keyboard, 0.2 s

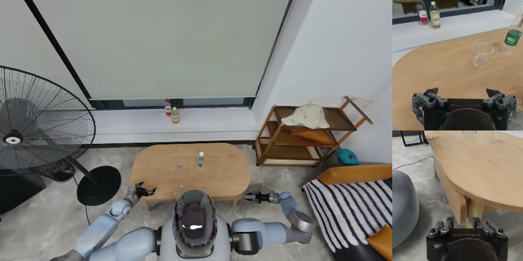R 418 1371 429, -77 59 23, 29 0 96, 37. L -317 1166 448, 29 64 71, 93 0 -38, 102. Camera 1325, 1 77 63, 100 -1 0

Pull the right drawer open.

R> d1 f6 w1 x1
